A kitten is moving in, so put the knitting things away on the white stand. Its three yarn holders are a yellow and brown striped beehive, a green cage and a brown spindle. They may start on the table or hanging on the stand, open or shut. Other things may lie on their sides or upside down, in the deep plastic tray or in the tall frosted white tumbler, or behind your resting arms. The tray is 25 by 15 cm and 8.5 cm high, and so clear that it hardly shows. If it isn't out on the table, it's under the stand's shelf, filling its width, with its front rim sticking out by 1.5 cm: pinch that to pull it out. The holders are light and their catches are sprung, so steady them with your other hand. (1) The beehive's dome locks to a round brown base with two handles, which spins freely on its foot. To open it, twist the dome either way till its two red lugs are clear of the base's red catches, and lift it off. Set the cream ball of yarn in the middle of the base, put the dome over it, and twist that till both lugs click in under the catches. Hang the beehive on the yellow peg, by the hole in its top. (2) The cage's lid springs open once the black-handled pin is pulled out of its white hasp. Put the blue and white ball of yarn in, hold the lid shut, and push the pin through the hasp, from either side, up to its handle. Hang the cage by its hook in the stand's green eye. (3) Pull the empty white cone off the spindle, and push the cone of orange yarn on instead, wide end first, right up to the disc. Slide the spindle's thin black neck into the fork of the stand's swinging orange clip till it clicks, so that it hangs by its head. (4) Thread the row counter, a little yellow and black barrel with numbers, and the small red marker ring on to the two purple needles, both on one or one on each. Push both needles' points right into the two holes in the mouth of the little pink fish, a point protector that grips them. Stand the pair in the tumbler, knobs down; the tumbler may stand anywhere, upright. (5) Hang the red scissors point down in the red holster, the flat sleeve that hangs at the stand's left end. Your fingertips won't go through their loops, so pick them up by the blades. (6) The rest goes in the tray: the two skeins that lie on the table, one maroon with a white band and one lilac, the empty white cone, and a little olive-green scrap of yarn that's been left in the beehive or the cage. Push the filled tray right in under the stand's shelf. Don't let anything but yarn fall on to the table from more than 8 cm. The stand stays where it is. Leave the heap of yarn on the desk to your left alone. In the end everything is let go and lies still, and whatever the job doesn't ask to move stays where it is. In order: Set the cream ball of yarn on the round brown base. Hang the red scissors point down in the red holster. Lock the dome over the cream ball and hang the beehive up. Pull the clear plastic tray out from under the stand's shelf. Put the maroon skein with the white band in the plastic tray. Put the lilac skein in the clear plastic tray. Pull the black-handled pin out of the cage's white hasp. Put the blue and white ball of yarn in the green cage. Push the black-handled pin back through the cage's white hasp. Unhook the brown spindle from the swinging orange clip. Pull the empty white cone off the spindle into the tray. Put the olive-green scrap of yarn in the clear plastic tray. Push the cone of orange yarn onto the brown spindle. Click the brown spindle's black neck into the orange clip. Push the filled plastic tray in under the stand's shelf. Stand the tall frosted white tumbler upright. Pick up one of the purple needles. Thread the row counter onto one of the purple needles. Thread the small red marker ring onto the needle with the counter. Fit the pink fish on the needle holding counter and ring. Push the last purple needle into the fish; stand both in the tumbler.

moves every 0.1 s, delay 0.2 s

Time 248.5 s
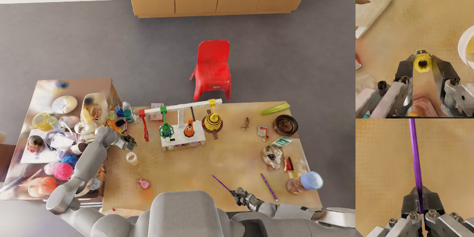C563 R579849303457578545564492576007e647707250 L434827368537591518451535421021e380744270

R479488511505489500493 L520481482506503491490
R476485514505489501493 L519480480506503491490
R477486514505490501493 L524483478506504490490
R476485514506489501493 L526486476506504489490
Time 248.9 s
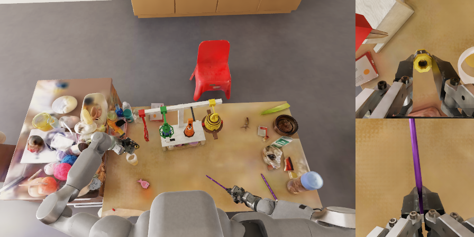C563 R572845306451577542553488584008e647708250 L440820362548585523453546425021e375740260

R476486513505489501493 L525489474505504490490
R477486513505489501493 L526493474505504491490
R477486514505489502493 L527496474506503490490
R477486514505489502493 L528499472506503490490
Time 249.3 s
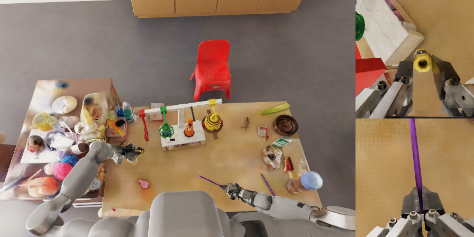C563 R563840310444574538539483591008e647710249 L451815353561574527457560432021e372736251

R486490512504494501493 L517500480503502495490
R486490511504494500493 L518500480502503495490
R480489509504490500493 L523498479505503492490
R476485514505489502493 L527501472505503490490
